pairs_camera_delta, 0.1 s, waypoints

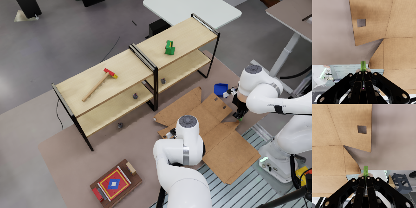R 452 79 1253, 8 64 77, 78 -52 34, 0. L 151 279 1122, 9 62 78, 78 -53 33, 0. Camera 1150, 0 -54 -84

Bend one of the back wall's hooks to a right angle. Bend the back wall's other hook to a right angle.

R: position x=-9 y=+4 z=-5 rotation rx=+0.3 ry=+0.1 rz=+0.0 grip=+1 | L: position x=+8 y=-8 z=+3 rotation rx=-0.1 ry=-0.3 rz=+0.0
